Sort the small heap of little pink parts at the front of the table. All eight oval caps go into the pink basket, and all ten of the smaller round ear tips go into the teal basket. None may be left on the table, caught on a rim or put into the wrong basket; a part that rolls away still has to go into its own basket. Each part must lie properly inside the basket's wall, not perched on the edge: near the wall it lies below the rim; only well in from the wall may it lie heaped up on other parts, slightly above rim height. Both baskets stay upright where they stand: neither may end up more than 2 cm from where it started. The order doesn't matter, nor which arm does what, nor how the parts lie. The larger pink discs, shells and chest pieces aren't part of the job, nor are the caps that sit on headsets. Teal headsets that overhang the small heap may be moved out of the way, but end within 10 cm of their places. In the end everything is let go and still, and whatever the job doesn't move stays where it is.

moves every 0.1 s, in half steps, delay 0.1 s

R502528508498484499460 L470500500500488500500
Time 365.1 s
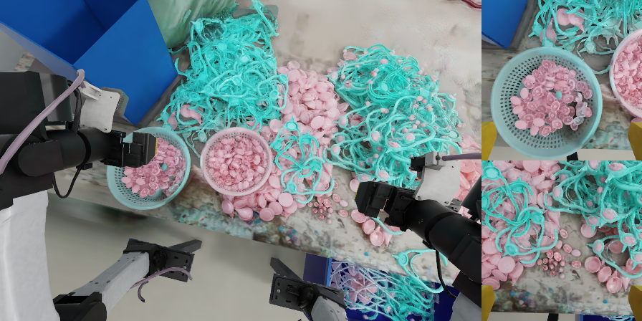C574 R571611263510587548598500480094 L437611290510588547598499482094

R506558515498470499460 L439500499500474500500
R506576522496456498460 L416500495500466500500
R503576520499448497460 L413500492500464500500
R501574523501442498469 L415500485500464500500
R500578525501440498488 L416500482500464500500
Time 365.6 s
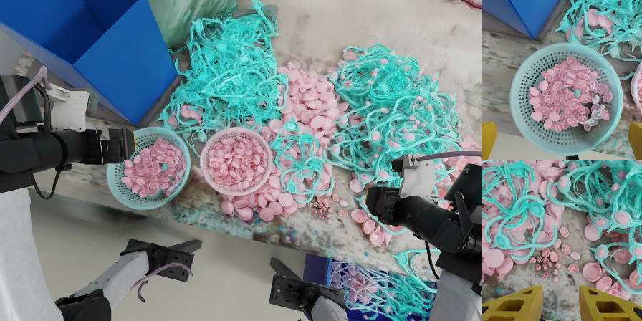C574 R573624265501589546600499498019 L424611289500588548600499502094

R501580528501440498500 L416500475500464500500
R499578527501440498500 L418500471500464500500
R501578528501440498500 L420500468500464500500
R502578526503440499500 L423498462500464500500
R502578526503440499500 L423498458500462500500
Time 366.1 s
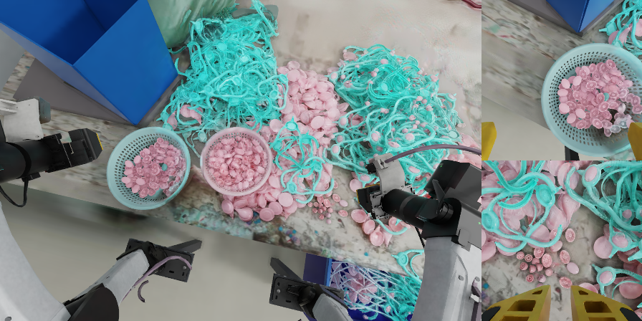C574 R575642270486591540595500532013 L406611284488588546596499528094

R501578523503440499500 L425500454500462500500
R499580522505442498500 L429498450500462500500
R498582520505442498500 L432498445500464500500
R496552511504458500500 L457498463500476500500
R494546511504460500500 L481498481500488500500
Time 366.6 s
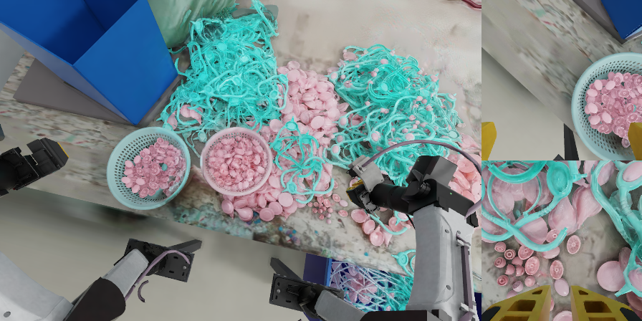C574 R575661273473592530577502563013 L389611273475588541584499554094

R494544511507464499500 L497498494
R494550511504464500500 L498498495
R492536507503474504500 L498498495
R493528508504476502500 L497498496
R493524510506480501500
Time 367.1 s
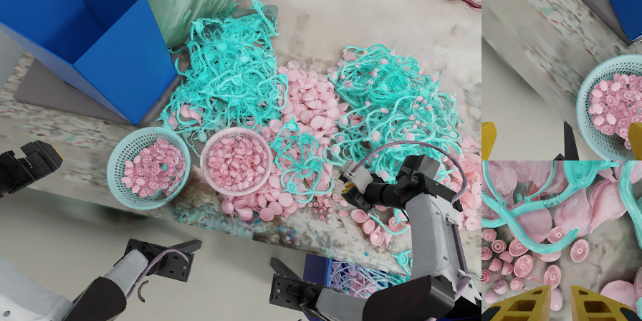C574 R575669273469592524565502576013 L389611273475588540584499555094

R493526510505480503500
R492526507503482504500
R492524507503484504500
R493520508504486502500
R491518509504486502500
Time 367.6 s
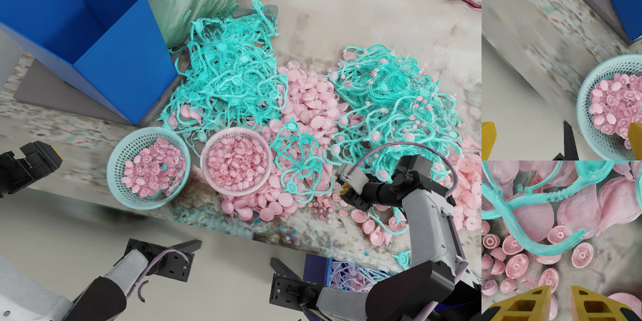C574 R575673273467592522558502581013 L389611273475588540583498555094

R490520506504486502500
R490516506504488502500
R490512506503490504500
R490506506503492504500
R491506509503494504500
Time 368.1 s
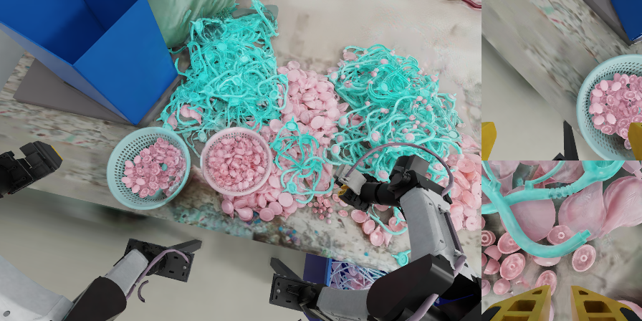C574 R575676273466592520555502584013 L389611273475588540583498555094

R491502509504496502500
R491502509
R492502507
R494502503
R496502503
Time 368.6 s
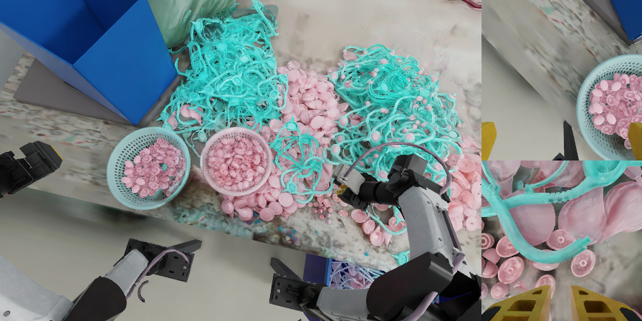C574 R574676274466592521553501584013 L389611273475588540583498555094

hold
hold
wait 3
R491508504
R482514508
R475512512
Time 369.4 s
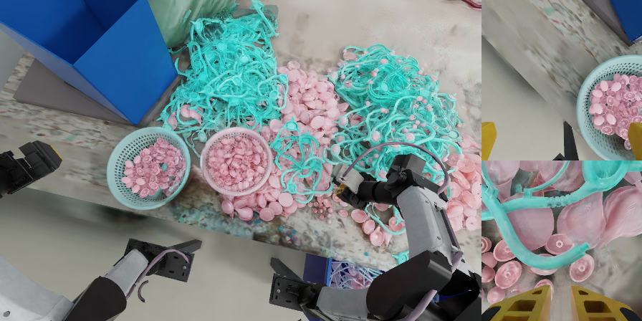C574 R573677275465591522552499586013 L389611273475588540583499555094

R475506512
R480502512496504503500
R484500509496506503500
R491500509497506501500
R493498510500506500500
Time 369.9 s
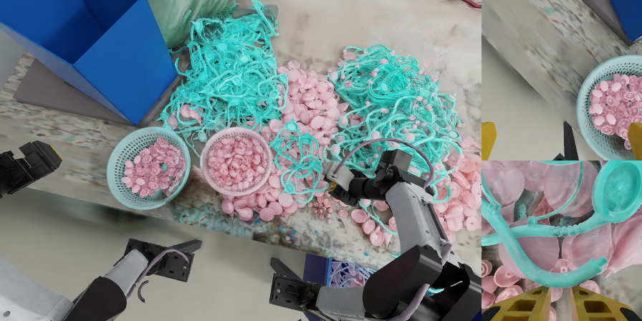C574 R568678277464591520551501586013 L389611273475588540583499555094

R490498510
R488498509497506501500
R490496506497506501500
R495496504497506501500
R501496503
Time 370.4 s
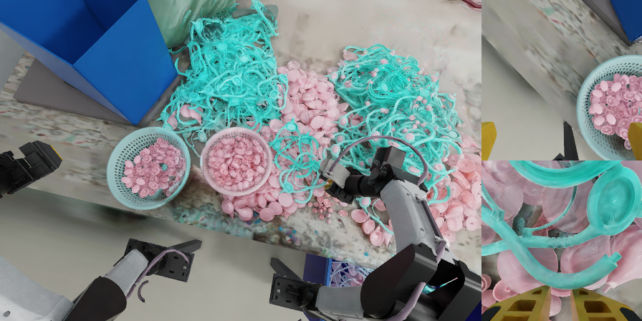C574 R566678279464591520551501586013 L389611273475588540583499555094

R504496502
R504496502
R504496502
R503496504
R503496504
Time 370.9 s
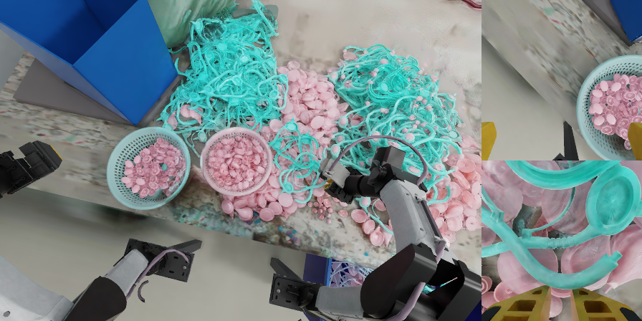C574 R566678279464591520552501585013 L389611273475588540583499555094

R504496502
R503496504
R503496504
R503498504
R503498504
R503498504
R518492487501500498511
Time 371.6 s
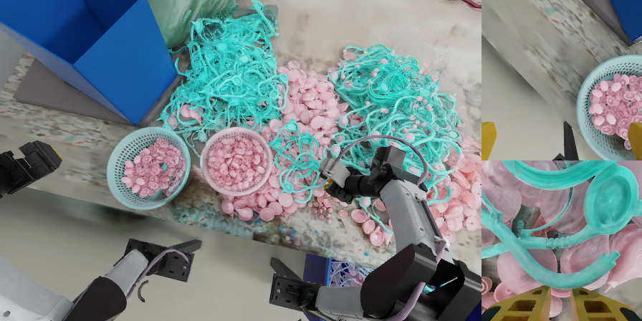C574 R566678279465591521553501585013 L389611273475588540583499555094

R533486472501500498511
R531482455500508496506
R529478447502516492500
R509478434498528487500
R500484425493540487500
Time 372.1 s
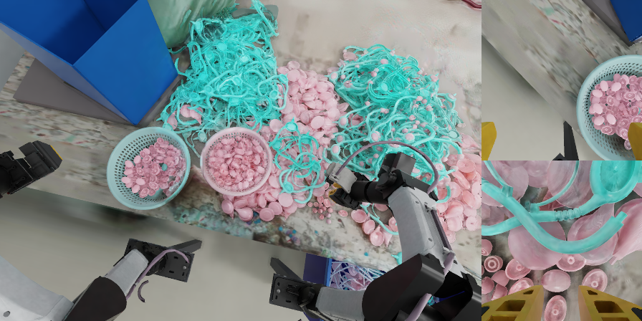C574 R569676272467592521558502581023 L389611273475588540583499555094

R498490424489550487500
R498492424487554486500
R500494425485556485500
R500496425485558485500
R505502446490544490500
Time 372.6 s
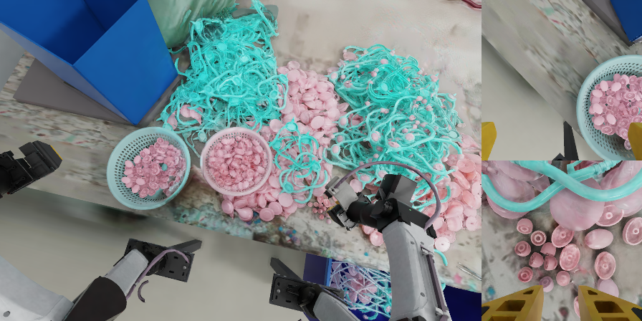C574 R567673260480595523578501563023 L389611273475588540583499555094

R502514451490540490500
R498526453489538492500
R498526453489536492500
R501526469491532491500
R503526479493528492500
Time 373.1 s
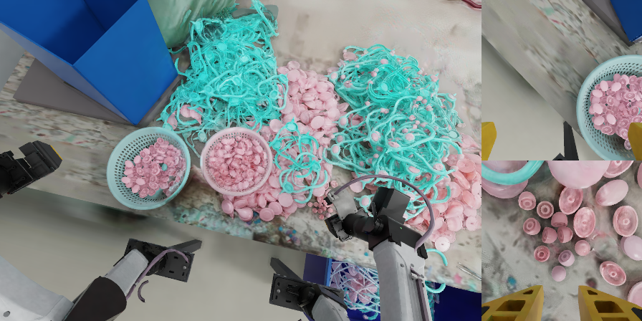C574 R567675252490597520590500543023 L389611273475588540583499555094

R502528483495524493500
R502526483495520493500
R501526485495518493500
R501526485494518494500
R501526482494516494500
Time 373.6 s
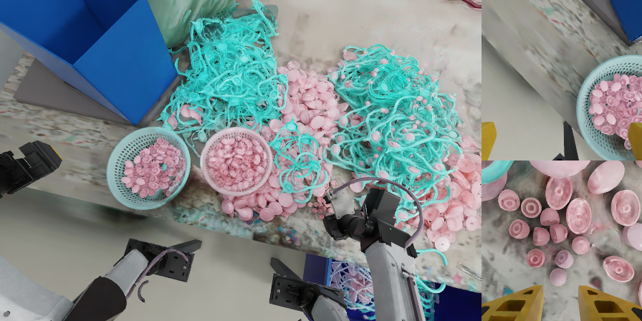C574 R567678252497598520595497530023 L389611273475588540583499555094

R501522482493512496500
R501518482493508496500
R500516484495504497500
R500514484
R499514486
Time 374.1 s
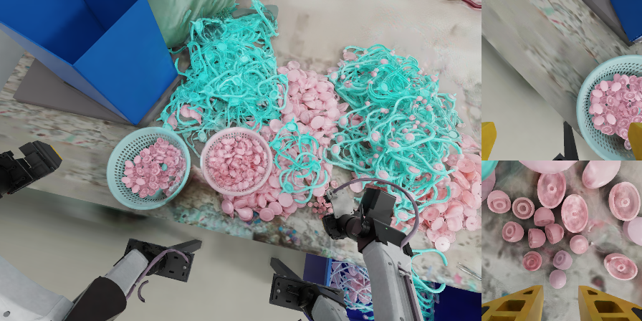C574 R568679252499598519597497526023 L389611273475588540583499555094

R499514486
R500510488
R501506494
hold
hold
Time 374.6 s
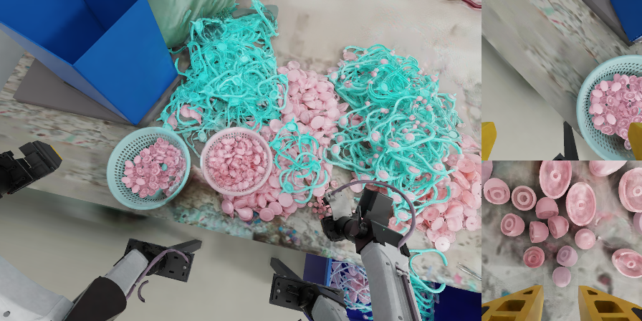C574 R567681250499599517597497525023 L389611273475588540583499555094

hold
hold
R500508500499500502500
R500514500496500503500
R501516498
R499518497494500503500
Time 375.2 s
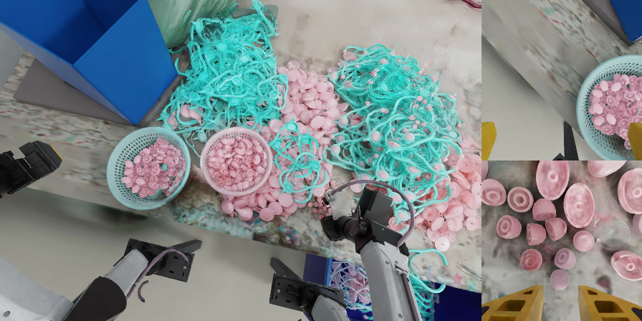C574 R567682250499599516597497525023 L389611273475588540583499555094

R501518498494500503500
R501518498494500503500
R502516501495500502500
R502516501
R502512501
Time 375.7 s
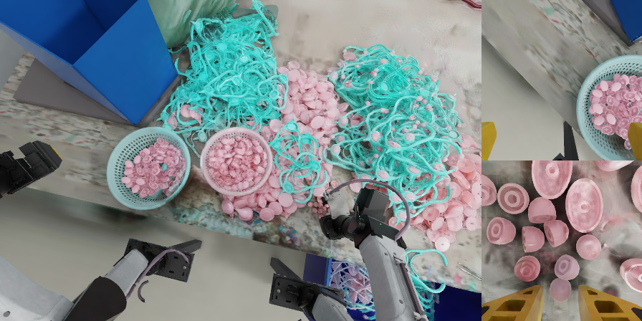C574 R568685250498599514597499525023 L389611273475588540583499555094

R499508497
R499504497
R499504497
R498504499
R498504499
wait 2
R498502499496500503485
R500502500497500501485
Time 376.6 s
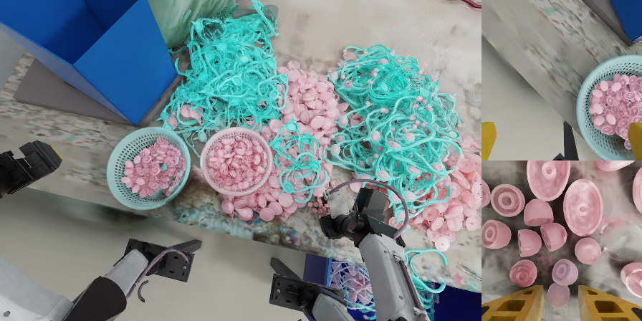C574 R567686250497599513597499526015 L389611273475588540583499555094

R503502499497502501494
hold
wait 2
R504488500504502497505
R507476504509502496500
R505454498513502493500
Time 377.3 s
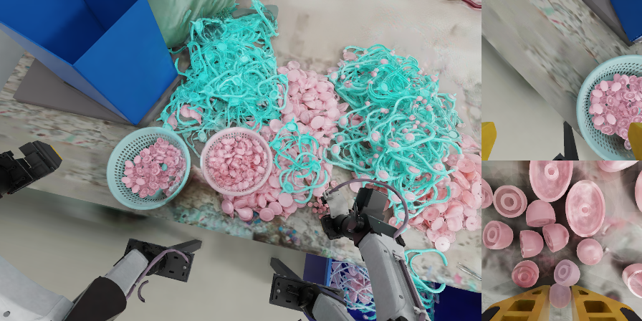C574 R567686251497599513597499525013 L389611273475588540583499555094

R503436490516504491500
R504400493515502494500
R505374498509502496500
R512398516512502495500
R520432531518502492500
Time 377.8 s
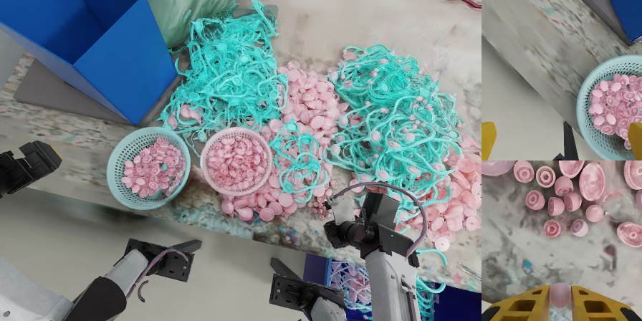C574 R566670248499599516597497525013 L389611273475588540583499555094

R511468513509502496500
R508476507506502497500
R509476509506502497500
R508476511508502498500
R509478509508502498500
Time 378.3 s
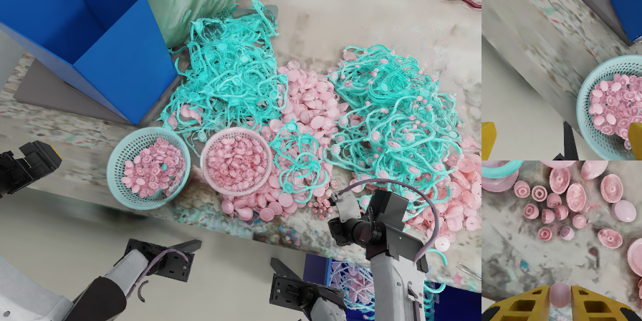C574 R567668249500598518597495525013 L389611273475588540583499555094

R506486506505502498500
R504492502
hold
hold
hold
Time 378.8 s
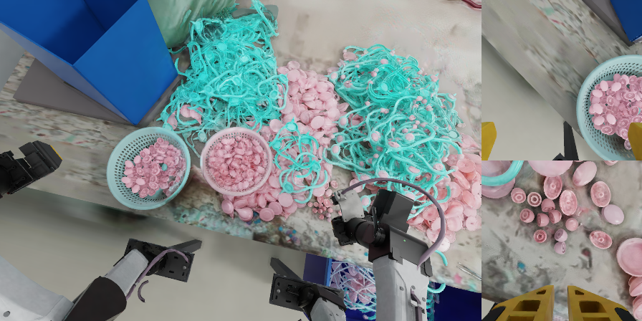C574 R568666250501598520597494524008 L389611273475588540583499555094

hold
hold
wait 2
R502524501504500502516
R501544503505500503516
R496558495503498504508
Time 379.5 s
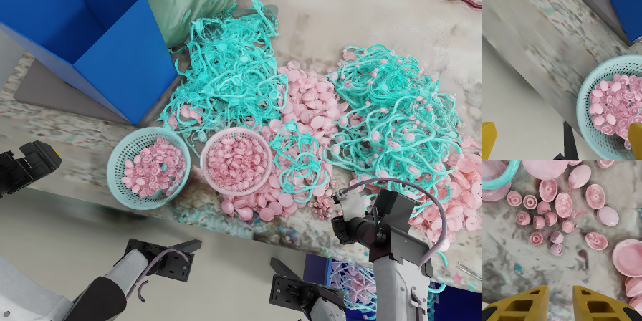C574 R569666251503597523597492523019 L389611273475588540583499555094

R485566485498496508500
R484560487498494508500
R484554487497494510500
R484550484495494509500
R485546485495494509500
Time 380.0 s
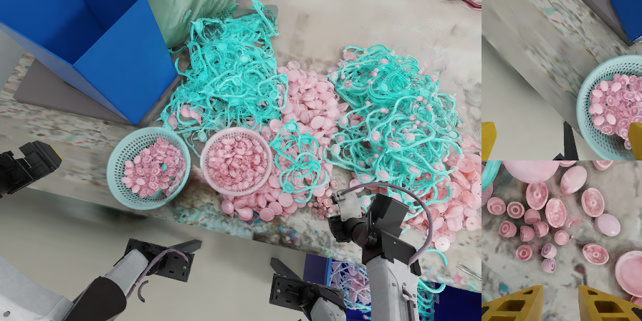C574 R570673252504596527597490522023 L389611273475588540583499555094

R483544486495494509500
R484544487495494509500
R483540486495494509500
R484538484497494510500
R483536486501494510500
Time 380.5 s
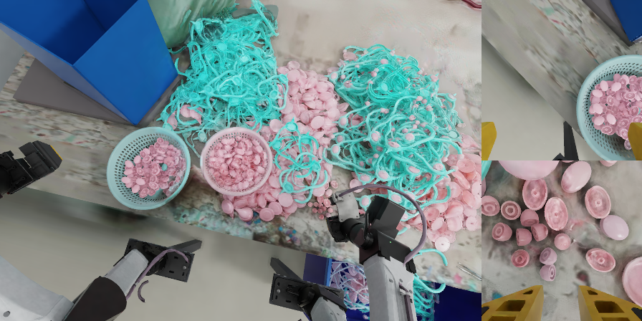C574 R570677252502596529597491522023 L389611273475588540583499555094

R483532486500494509500
R481528485497494510500
R482524488496494507500
R484522487496494507500
R484522487496494507500
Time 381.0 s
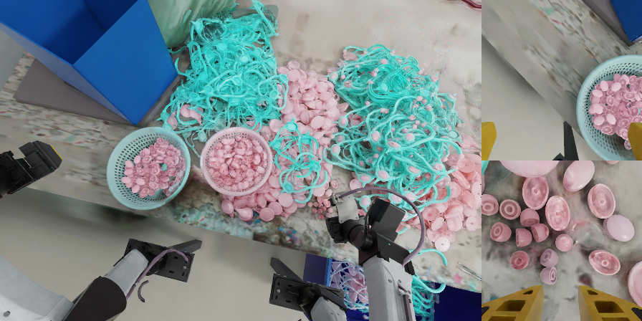C574 R570678252501595530597492522023 L389611273475588540583499555094

R483524486496494507500
R485518490497496505500
R492512493
R496506498
R498504499
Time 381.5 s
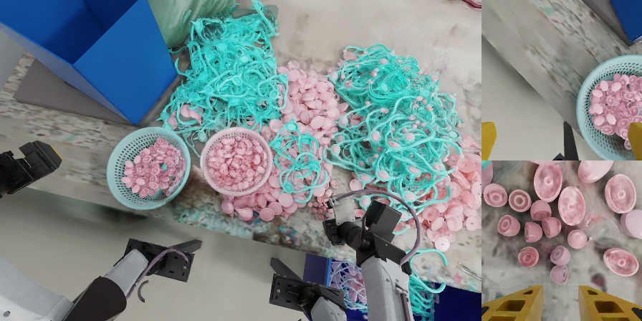C574 R568681250498596529597495524023 L389611273475588540583499555094

hold
hold
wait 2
R496508503496500503500
R495516504496500507500
R495514504497500505500
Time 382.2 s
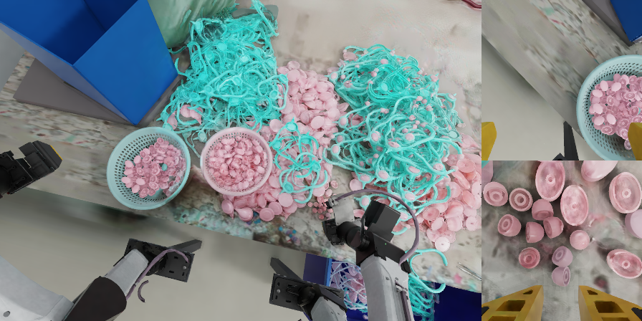C574 R568683250496596527597497525023 L389611273475588540583499555094

R497510505498500504500
R500510504
R500512504496502503500
R500514504
R502514505
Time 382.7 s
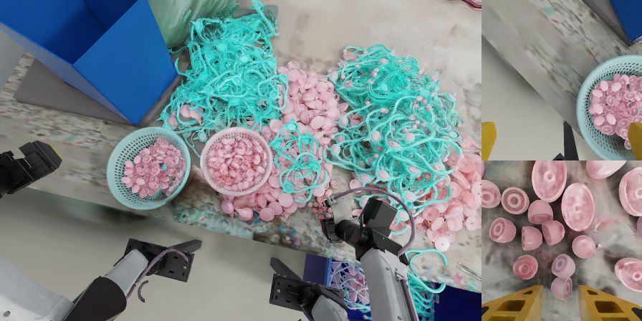C574 R568686251494596526597499525023 L389611273475588540583499555094

R502508505
R499504502
R500504500
R500504500
R500504500
R498504499
R500504500
R500504500
R500504500
R500504500
R500504500
hold
R501504498
R501504498497502501485
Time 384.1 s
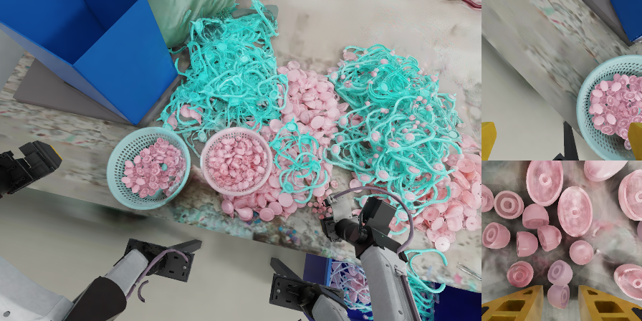C574 R568686251494596526597499525023 L389611273475588540583499555094

R500504500497502501485
R501504498497502501494
R502504496
R502504496
R501504498
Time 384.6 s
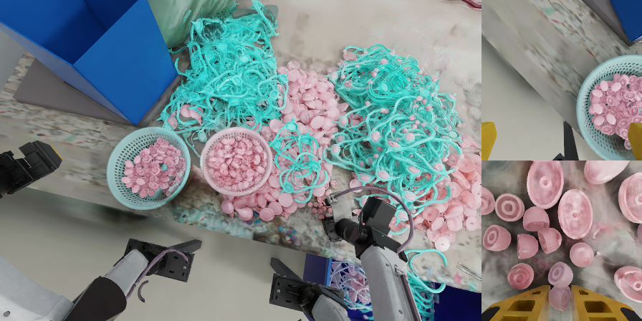C574 R568686252494596527597499525013 L389611273475588540583499555094

R505490498501502498505
R510476499507504495500
R507454490511506492500
R503436481514506492500
R502400488511504492500
R505374496507504495500
R516394518511502492500
R521426528517502489500
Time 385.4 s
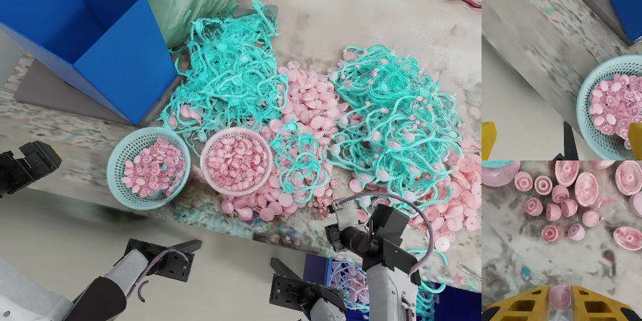C574 R567672247495596527597499523013 L389611273475588540583499555094

R512466511510502494500
R508476507507502495500
R508476507507502495500
R508476507507502495500
R508478507506502497500
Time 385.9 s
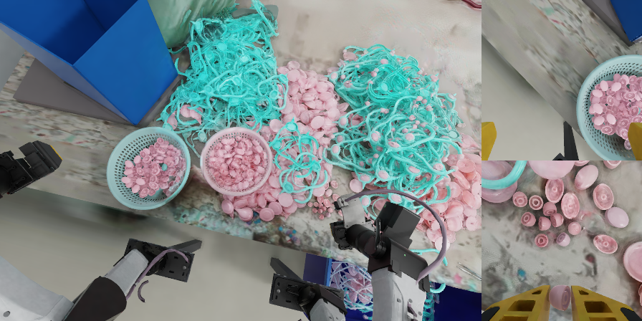C574 R568668249497595531597496523013 L389611273475588540583499555094

R508484507
R503492504
R499496502
hold
hold
